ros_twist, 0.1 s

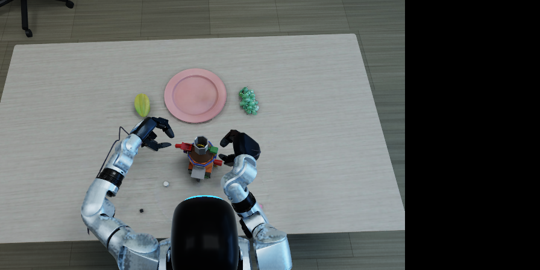R 305 -60 195, 21 80 -55, 97 -24 2, 24, tips -52 67 119, -49 97 126, -62 41 42. L 353 105 174, -23 -76 -61, 96 -28 -1, 17, tips 5 75 131, 5 96 127, 45 43 58. Camera -10 0 1082, 38 0 -92, -4 -100 -1

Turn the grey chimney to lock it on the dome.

right_twist: {linear: {x: 0.005, y: -0.007, z: 0.017}, angular: {x: 0.06, y: -0.04, z: 0.15}}
right_gripper: {position: 0.033}
right_thumb: {thumb_x: 0.000, thumb_y: 0.000, thumb_z: 0.000}
right_index: {index_x: 0.000, index_y: 0.000, index_z: 0.000}
right_middle: {middle_x: 0.000, middle_y: 0.000, middle_z: 0.000}
left_twist: {linear: {x: 0.000, y: 0.000, z: 0.000}, angular: {x: 0.00, y: 0.00, z: 0.00}}
left_gripper: {position: 0.023}
left_thumb: {thumb_x: 0.000, thumb_y: 0.000, thumb_z: 0.000}
left_index: {index_x: 0.000, index_y: 0.000, index_z: 0.000}
left_middle: {middle_x: 0.000, middle_y: 0.000, middle_z: 0.000}
